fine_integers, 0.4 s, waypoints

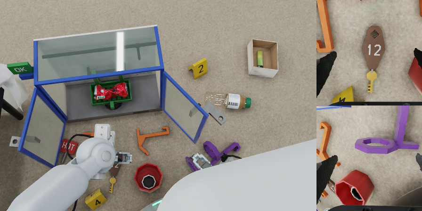R 244 -110 86, 42 19 -89, -82 -35 -46, 100. L 356 161 68, 17 -5 -98, -28 -96 0, 100. Camera 103 66 1172, 34 -9 -94, -25 -97 0
24415,-10955,8613,-22748,14905,-3577,10035,35623,16100,6809,30678,-4444,2813,10042

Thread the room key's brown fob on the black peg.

24405,-10969,8567,-22743,14936,-3629,10100,34380,16795,6773,30917,-4953,1042,10077
